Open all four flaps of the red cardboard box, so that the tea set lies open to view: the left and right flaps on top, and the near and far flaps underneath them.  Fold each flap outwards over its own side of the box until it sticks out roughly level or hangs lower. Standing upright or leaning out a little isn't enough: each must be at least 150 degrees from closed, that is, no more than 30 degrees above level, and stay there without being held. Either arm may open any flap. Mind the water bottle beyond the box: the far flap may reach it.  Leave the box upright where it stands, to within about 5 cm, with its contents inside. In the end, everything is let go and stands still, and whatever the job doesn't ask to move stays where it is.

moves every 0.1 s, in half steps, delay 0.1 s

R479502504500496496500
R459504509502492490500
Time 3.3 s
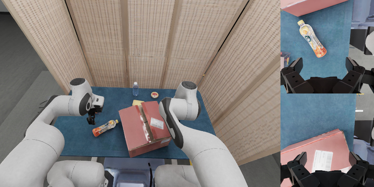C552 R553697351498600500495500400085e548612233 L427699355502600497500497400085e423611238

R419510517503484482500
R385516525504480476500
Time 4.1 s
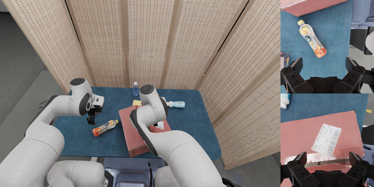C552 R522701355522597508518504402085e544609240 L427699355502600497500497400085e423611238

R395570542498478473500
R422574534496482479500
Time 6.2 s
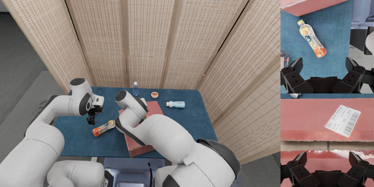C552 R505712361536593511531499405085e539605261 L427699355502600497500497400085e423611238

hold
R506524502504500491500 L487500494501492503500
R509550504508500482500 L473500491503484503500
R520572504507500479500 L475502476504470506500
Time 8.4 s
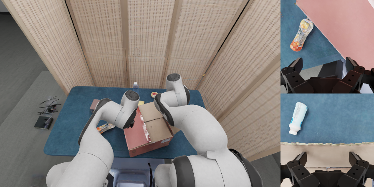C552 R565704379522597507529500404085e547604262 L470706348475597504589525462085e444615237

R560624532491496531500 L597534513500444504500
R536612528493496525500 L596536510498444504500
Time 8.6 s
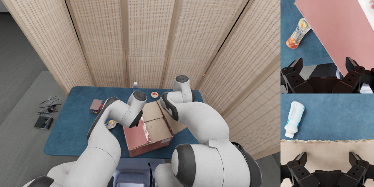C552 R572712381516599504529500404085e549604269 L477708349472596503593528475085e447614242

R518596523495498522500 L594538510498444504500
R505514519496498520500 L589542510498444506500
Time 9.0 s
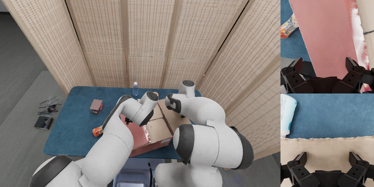C552 R577726383507600499529497404085e553605282 L490714350469595498595531503085e454612253

R498382510502496516500 L561538515499458506500
R490412498503496512500 L544528514498466506500
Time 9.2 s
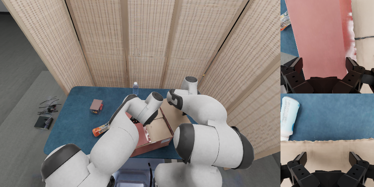C552 R579721385506600498529497404085e553605282 L495717350468595496594532513085e456611259

R482444490504496511500 L529522513498474504500
R478470484502496510500 L514508508498484504500
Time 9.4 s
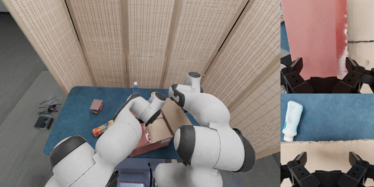C552 R580714386504600498529497404085e553604280 L499721351468594493592533522085e458611265

R477482483502494510500 L505500504498492504500
R477484483502494510500 L503496499
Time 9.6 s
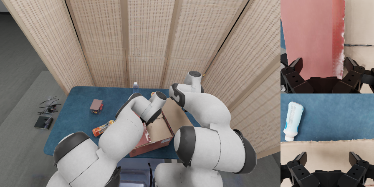C552 R580712386504600499529497404085e553604279 L501722352468594491590533527085e460612268

R478484486502496510500 L501496498
R478484486502496510500 L499496497
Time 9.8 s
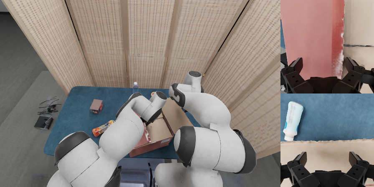C552 R580712386504600499529497404085e553604279 L501722352468594491590533528085e460612268

R478484486502496510500 L496496498
R478484486502496510500 L496496498
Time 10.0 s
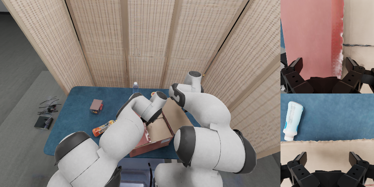C552 R580712386504600498529497404085e553604279 L501722352468594491590533528085e460612268

R478484486502496510500 L496496498
R478484486502496510500 L496496498
R481484488503496508500 L496496498
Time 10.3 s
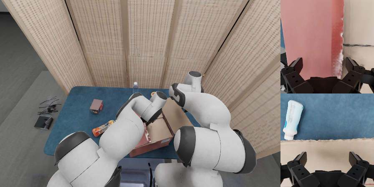C552 R580712386503600498529497404085e553604279 L501722352468594491590534528085e460612268

R486484487504496506500 L496496498
R491490490 L498496499
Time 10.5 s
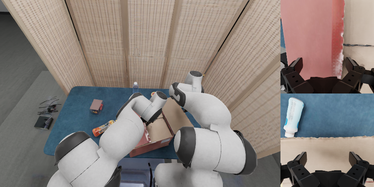C552 R578711386501600499530499405085e553604278 L501722352467594491590534528085e460612268

R494496489
R494502489
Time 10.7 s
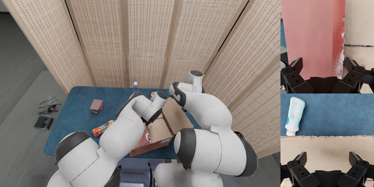C552 R578710386500600499531499405085e552604277 L501722352467594490589535528085e460612268

R496504489
R496504489
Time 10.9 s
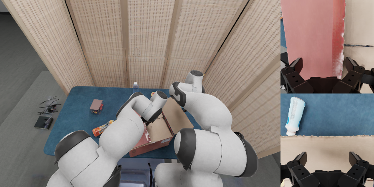C552 R578710386500600499531499405085e552604277 L501722352467594490589535528085e460612269

R495502491
R495502491
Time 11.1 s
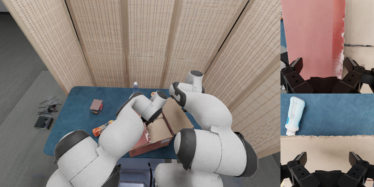C552 R578710386500600499531499405085e552604277 L501722352467594490589535528085e460612269

R495502491
R495502491
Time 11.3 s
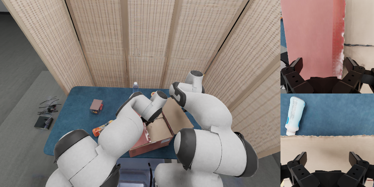C552 R578710386500600499531499405085e552604277 L501722352467594490590535528085e459611269

R495502491
R497502492
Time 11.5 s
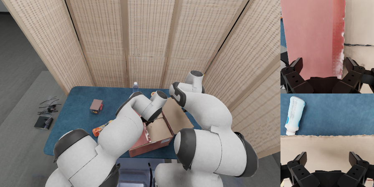C552 R578710385500600499531499405085e552604277 L501722352467594490590535528085e459611270

R498500495
hold
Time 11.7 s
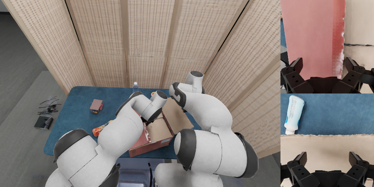C552 R577710385500600499531499405085e552604277 L501722352467594490590535528085e459611270

hold
hold
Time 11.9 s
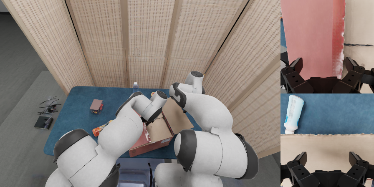C552 R577710384499600499531500405085e552604276 L501722352467594490590535528085e459611270

R500502504
R500502504
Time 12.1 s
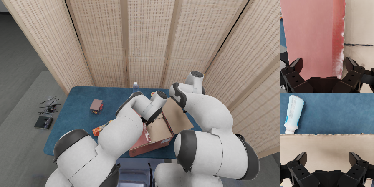C552 R577710384499600500531500405085e552604276 L501722352467594490590535528085e459611270

hold
hold
